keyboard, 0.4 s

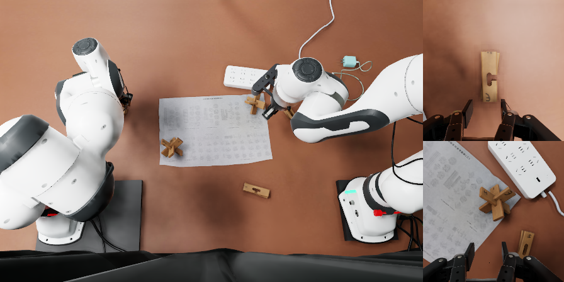R 227 980 458, -5 99 14, 70 -7 71, 46. L -336 1045 510, 0 100 0, -97 0 24, 46. Camera 1102, 1 94 33, 100 -1 0

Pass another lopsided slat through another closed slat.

R> d40 f10 w21 k4 e9
